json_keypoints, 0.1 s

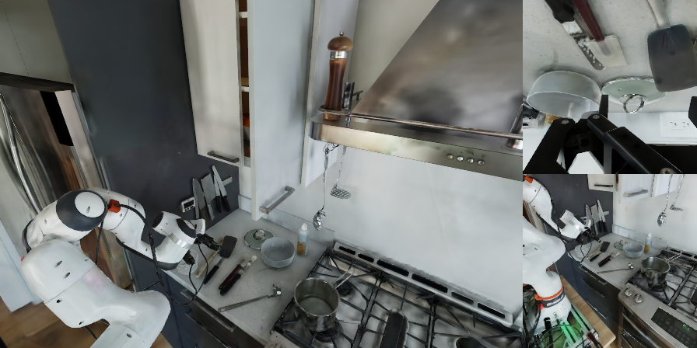R 495 295 157, 67 -11 -74, 11 99 -4, 76. Camera -64 -490 988, 67 60 -44, 66 -75 0
{"arm": {"points": [414.8, 307.5, 245.2, 489.6, 247.1, 158.8, 500.5, 342.1, 154.9]}}

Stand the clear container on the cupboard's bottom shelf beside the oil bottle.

{"arm": {"points": [383.5, 313.3, 245.8, 460.1, 263.3, 154.5, 459.9, 359.0, 152.2]}}
